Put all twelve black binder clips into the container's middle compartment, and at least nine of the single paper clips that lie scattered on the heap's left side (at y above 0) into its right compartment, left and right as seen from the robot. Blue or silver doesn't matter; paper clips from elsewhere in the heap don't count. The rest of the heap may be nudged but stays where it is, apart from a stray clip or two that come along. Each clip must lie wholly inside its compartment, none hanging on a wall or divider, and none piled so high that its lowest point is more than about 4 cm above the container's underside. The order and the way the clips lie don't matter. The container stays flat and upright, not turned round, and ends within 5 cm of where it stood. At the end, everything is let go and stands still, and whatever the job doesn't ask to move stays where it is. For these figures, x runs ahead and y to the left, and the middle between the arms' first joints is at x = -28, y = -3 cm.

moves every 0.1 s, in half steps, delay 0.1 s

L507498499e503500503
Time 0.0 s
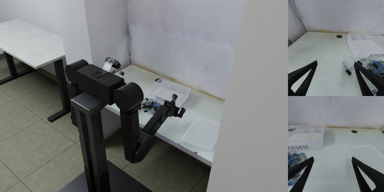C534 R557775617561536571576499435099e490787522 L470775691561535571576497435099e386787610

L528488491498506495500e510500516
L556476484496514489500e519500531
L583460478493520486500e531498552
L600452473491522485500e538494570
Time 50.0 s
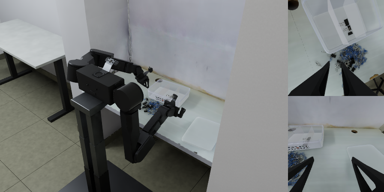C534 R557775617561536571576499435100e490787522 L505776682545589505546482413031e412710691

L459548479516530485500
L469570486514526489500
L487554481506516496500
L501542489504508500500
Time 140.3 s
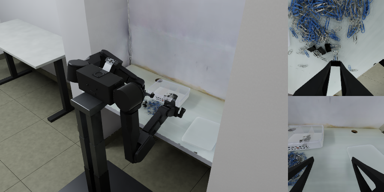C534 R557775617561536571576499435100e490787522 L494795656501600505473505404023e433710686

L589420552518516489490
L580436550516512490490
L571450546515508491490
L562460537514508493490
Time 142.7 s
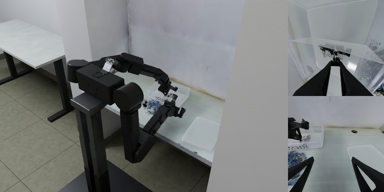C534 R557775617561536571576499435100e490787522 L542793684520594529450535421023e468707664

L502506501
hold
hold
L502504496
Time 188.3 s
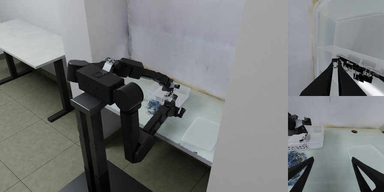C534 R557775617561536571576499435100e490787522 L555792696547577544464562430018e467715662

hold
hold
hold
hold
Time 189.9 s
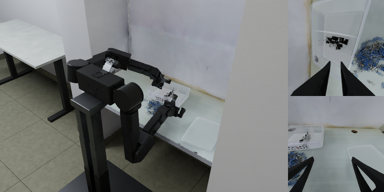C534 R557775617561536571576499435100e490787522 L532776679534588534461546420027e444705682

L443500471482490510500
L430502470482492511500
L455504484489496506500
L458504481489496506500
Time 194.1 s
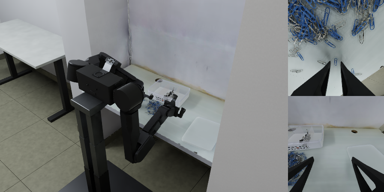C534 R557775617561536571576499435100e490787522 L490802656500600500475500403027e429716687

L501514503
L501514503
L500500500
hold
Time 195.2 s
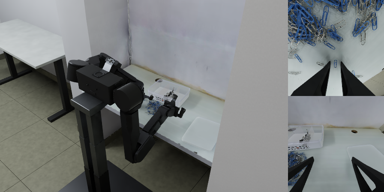C534 R557775617561536571576499435100e490787522 L490804656500600500475500403021e429717686

L498498499500500500491
hold
hold
hold
L500498500500500500508
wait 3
L504474500501498498500
L510450502499496497500
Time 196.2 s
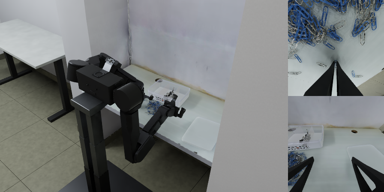C534 R557775617561536571576499435100e490787522 L490804656500600500475500403005e429716686

L531434499498488490500
L554424512501476483500
L562428509499472484500
L565432503497470483500
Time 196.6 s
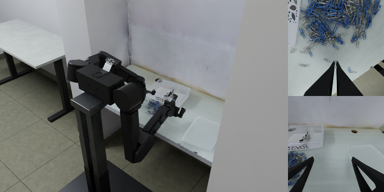C534 R557775617561536571576499435100e490787522 L496793657505600500488501401005e429713687

L575432499498470481500
L576434502496472480500
L579450505495472482500
L579468514496470485500
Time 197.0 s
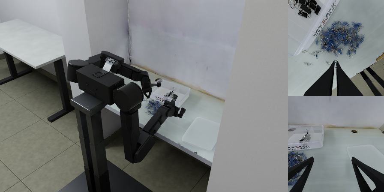C534 R557775617561536571576499435100e490787522 L509782657516599500510498401005e433712686

L559482511496480489500
L557490511496480489500
L565494517494472489500
L558498507493478490500
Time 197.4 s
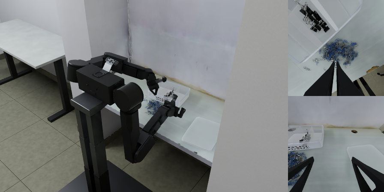C534 R557775617561536571576499435100e490787522 L522778659525597502526495403005e439713683

L559498505492478490500
L566498515490472489500
L558498513493478492500
L558498509491478491500
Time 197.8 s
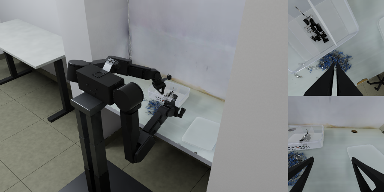C534 R557775617561536571576499435100e490787522 L534777660533594501539488409005e446717678

L567498513490472489500
L556500512491478491500
L558500509489480491500
L562500518488472488500
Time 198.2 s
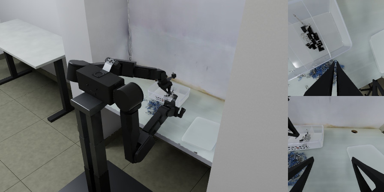C534 R557775617561536571576499435100e490787522 L546776661540592502550480416005e454720673

L551502514490476493500
L548522506489484495500
L547534513492484494500
L529538513492484498500
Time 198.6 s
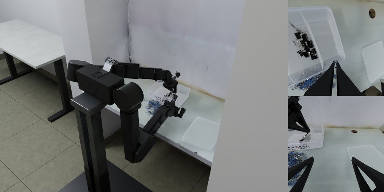C534 R557775617561536571576499435100e490787522 L558777663547588502558471424005e461722666

L514538508496492500500
L508536512497494501500
L504536511497494503500
L505532504
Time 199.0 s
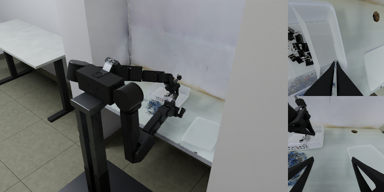C534 R557775617561536571576499435100e490787522 L561784664547588502561469427005e465725662

L505524503
L503520503
L503518503
L504518502
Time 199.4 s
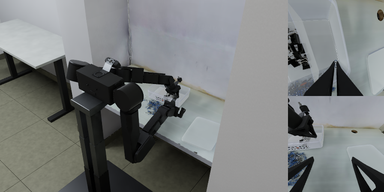C534 R557775617561536571576499435100e490787522 L562788664547588502562469428005e466726659

L504518502
L504516502e510494493
L501510503e506492496
L498502508
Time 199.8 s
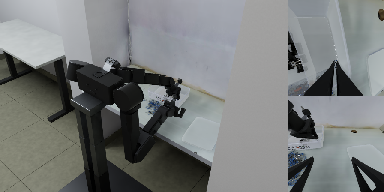C534 R557775617561536571576499435100e490787522 L563791663547588501562467429005e468726657

L499500506
L500500504
L499498506
L499498506
L500498504
L500500504
L500500504
L499498506
L499498506
L500498504
L500498504
L500498504
L500500504
L500498504
L500498504
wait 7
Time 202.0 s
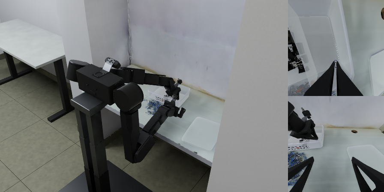C534 R557775617561536571576499435100e490787522 L563792664546589501563468429005e468726657

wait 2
L508502502500502496500
L514504504502502492500
L507506503
L504508500499502497500
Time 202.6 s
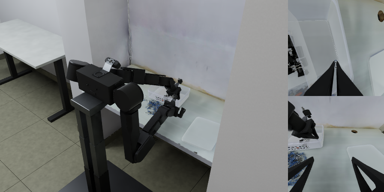C534 R557775617561536571576499435100e490787522 L564792665549587502561467428005e468726657

L511508501501502494500
L505510503
L503514499
L503516499501502498500
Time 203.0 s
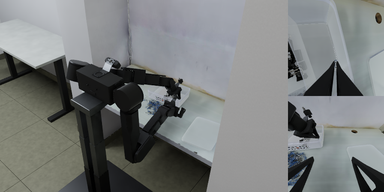C534 R557775617561536571576499435100e490787522 L566792666552585503559466427005e469726656

L501514498
L497512497
L495512496
L496510494
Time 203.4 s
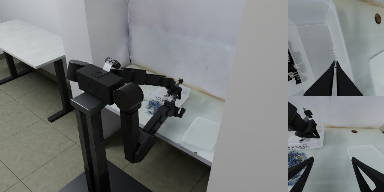C534 R557775617561536571576499435100e490787522 L567793666553585503558466426005e470726655

L497510492
L497510492
L497510492
L497508492
L499508493
L498506495
L500504496
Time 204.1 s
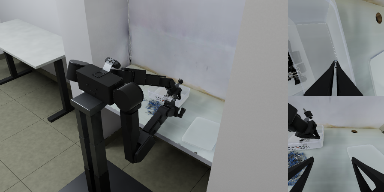C534 R557775617561536571576499435100e490787522 L567793666553585503559466426005e470726655

L500504496
L500504496
L500504496
L500504496
L499504497
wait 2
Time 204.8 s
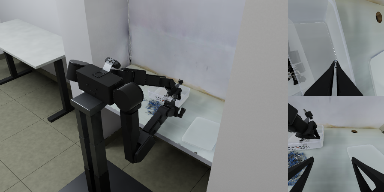C534 R557775617561536571576499435100e490787522 L567794665553585502558466426005e470726655

hold
hold
L500500500500500500514
L499500502500500500509
hold
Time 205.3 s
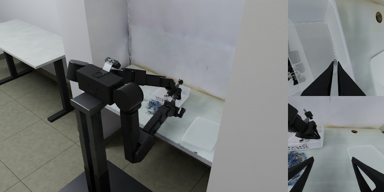C534 R557775617561536571576499435100e490787522 L567794666553585502558466426010e470726655

hold
hold
hold
L478474505
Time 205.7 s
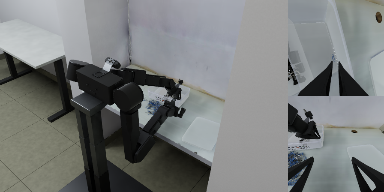C534 R557775617561536571576499435100e490787522 L567794665553585502558466426015e468726656

L456446509
L441416513500504496500
L436402510500504496500
L442414497503514495500
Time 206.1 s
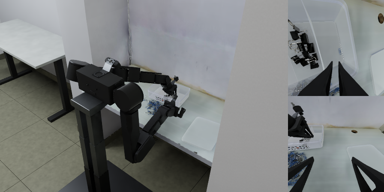C534 R557775617561536571576499435100e490787522 L556787669549587504562468429015e459727666

L449430492505520494500
L443456496507518499500
L432478504510518502500
L428488509513522501500
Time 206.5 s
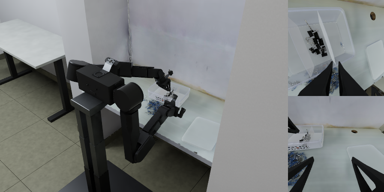C534 R557775617561536571576499435100e490787522 L544776670551586501555469423015e446724677

L424494511512522503500
L447496506508514502500
L451492506508516502500
L440492501510522502500
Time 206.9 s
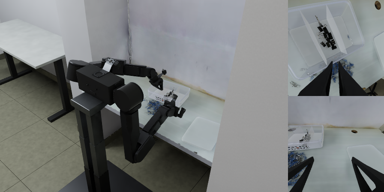C534 R557775617561536571576499435100e490787522 L532777673549587502548474416015e435722683

L422496512512520503500
L440496516509512504500
L446496508507514503500
L444492498510522502500
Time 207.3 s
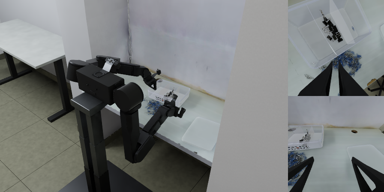C534 R557775617561536571576499435100e490787522 L520777676547588501538481409015e423719687

L422496511512522503500
L437498517507512503500
L442500511507514503500
L441500499510524502500
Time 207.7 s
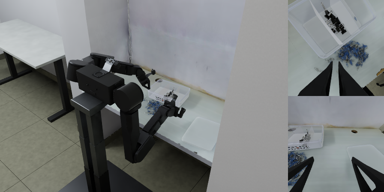C534 R557775617561536571576499435100e490787522 L508777678546589501526487404015e412716690

L426504508509522504500
L438532515510520507500
L462554507511522505500
L480556495506520505500
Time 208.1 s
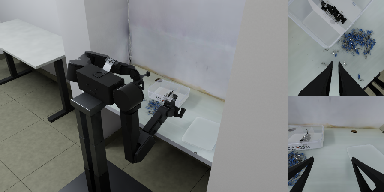C534 R557775617561536571576499435100e490787522 L498781679544590500509495401015e404714691

L489558506506510507500
L497556505504508506500
L503552497502508505500
L503544499503506503500
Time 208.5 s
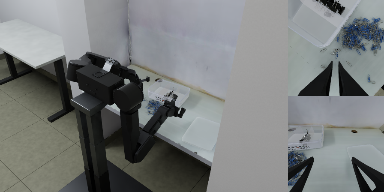C534 R557775617561536571576499435100e490787522 L497790679542591499499499400015e406716691

L499526502
L501522503
L504520500
L504522495
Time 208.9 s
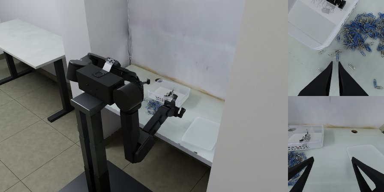C534 R557775617561536571576499435100e490787522 L498795680542591499498500400015e408718690

L503522495
L503520497
L504520500
L503520497
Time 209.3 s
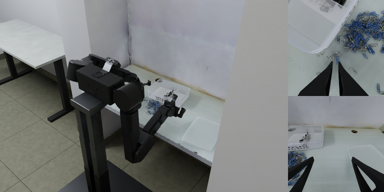C534 R557775617561536571576499435100e490787522 L499798680542591499498500400015e410719690

L501516498
L499510497
L497506497
L497506497
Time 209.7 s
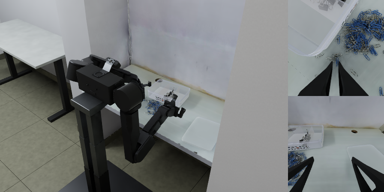C534 R557775617561536571576499435100e490787522 L500800680541591499498500400015e411720689

L497506497
L497504497
L497506497
L497506497
L497506497
L497506497
L497506497
L499504497
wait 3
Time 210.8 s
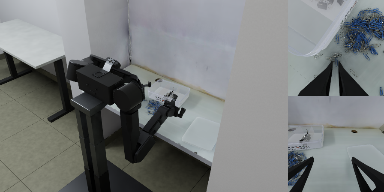C534 R557775617561536571576499435100e490787522 L499800679541591499497500400015e411721689

hold
L499504502500496504514
L499510502499494506514
L502512496498492508508
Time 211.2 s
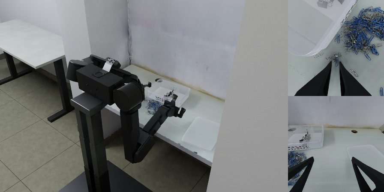C534 R557775617561536571576499435100e490787522 L499801679540592500498500400020e412721689

L499514497498492510500
L500512496498492508500
L500512500498490508500
L498514495498492508500
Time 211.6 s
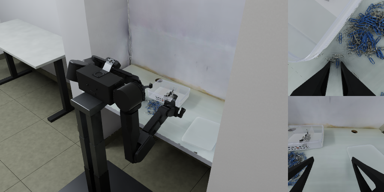C534 R557775617561536571576499435100e490787522 L499803680534594502504501400028e415722688

L498516495498492508500
L500500500500500500500
L500500500500500500500
L495500502
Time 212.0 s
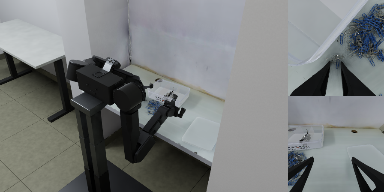C534 R557775617561536571576499435100e490787522 L500803680532595504507501400028e416722688

L496496500
L496496500
L497496501499500502478
L497496501500500500478
L497498503500498500490
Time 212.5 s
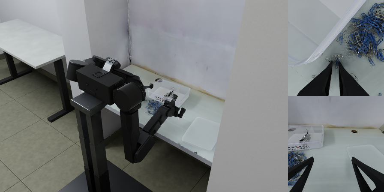C534 R557775617561536571576499435100e490787522 L500803680531595503507501400011e416722688

L495498502
L497498503
L497498501
L497498501
L497498501
L497498501
L497498501
L497498501
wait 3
L492472498
L486446498498496499500
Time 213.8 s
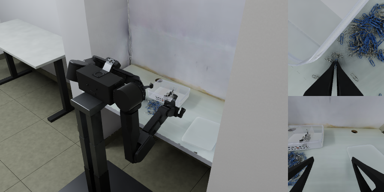C534 R557775617561536571576499435100e490787522 L499803680531595504508501400006e415721688

L491412500496490494500
L499392502493484490500
L523386493492482488500
L534394487491482487500
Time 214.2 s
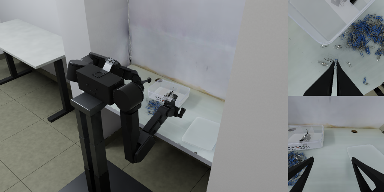C534 R557775617561536571576499435100e490787522 L496789680530595503520497402006e411716690

L558430480492484488500
L576460478493486490500
L578480470491490491500
L576484482493486492500
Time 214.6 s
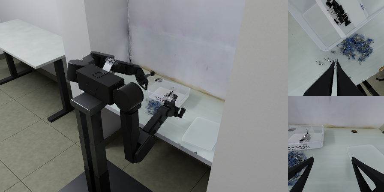C534 R557775617561536571576499435100e490787522 L506778676535594501531489406006e415714690

L572490496494482495500
L578492492494482495500
L584490481492484494500
L583492483490484493500
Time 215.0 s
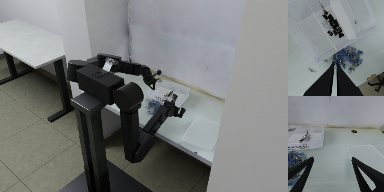C534 R557775617561536571576499435100e490787522 L520776674538593501541484410006e428716686

L578496489490482493500
L576498489491482496500
L577498487491482496500
L579496486489482495500
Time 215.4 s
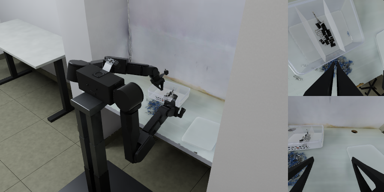C534 R557775617561536571576499435100e490787522 L534775670541591500550478416006e441719681

L577498487489482495500
L575504490491480496500
L569506490490482498500
L558528489490486498500
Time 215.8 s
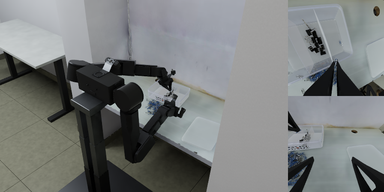C534 R557775617561536571576499435100e490787522 L549775667544590499558471424006e454720673

L549546494495490497500
L534554498495490502500
L522550499495492502500
L519538502
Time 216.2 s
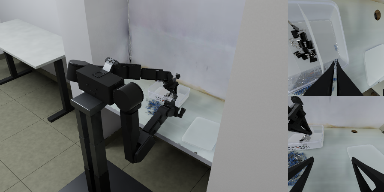C534 R557775617561536571576499435100e490787522 L559782665545589499562468428006e463722664

L513534501
L509532500
L509524495
L508520497
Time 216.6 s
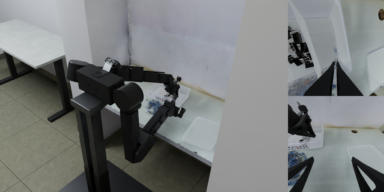C534 R557775617561536571576499435100e490787522 L561788665545589499562468429006e466724660

L508518497
L506518496
L506518496
L507518494
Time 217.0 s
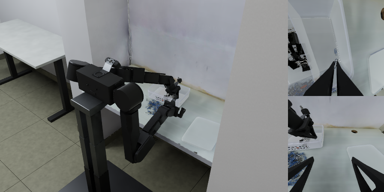C534 R557775617561536571576499435100e490787522 L562791665545589499563468429006e468725658

L504512495
L502508496
L501504498
L501504498
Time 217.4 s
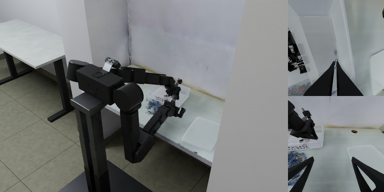C534 R557775617561536571576499435100e490787522 L563792665545589499563468429006e469725657

L502504496
L502502496
L502504496
L502502496
L502502496
L502502496
L502502496
L502502496
L502502496
L502502496
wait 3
